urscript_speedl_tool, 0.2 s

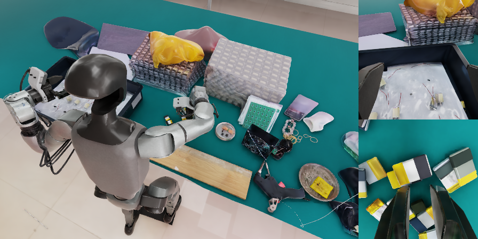R 45 809 552, -22 97 1, 6 1 100, 18. L -415 563 532, 59 26 77, 80 -1 -60, 82. Camera 823, 0 84 55, 100 0 0

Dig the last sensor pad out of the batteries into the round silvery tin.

speedl(in_tool([-0.002, -0.002, 0.001, 0.00, 0.00, 0.00]), a=5) # right
rq_move(196) # right
speedl(in_tool([0.000, 0.000, 0.000, 0.00, 0.00, 0.00]), a=5) # left
rq_move(0) # left
